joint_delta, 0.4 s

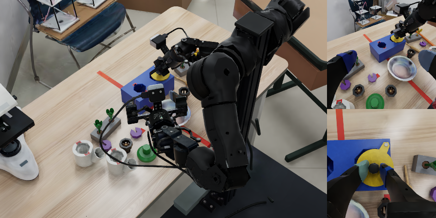R joints 23 7 -31 72 18 -33 -44, 382 -86 94, 57 -5 -82, -8 -100 0, 19. L joints 43 -33 -9 120 -22 -25 -10, 215 128 239, 79 -59 -20, -59 -80 2, 100. Camera -372 735 1126, 45 -50 -74, -74 -67 0

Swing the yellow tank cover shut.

R508446536463454479503499
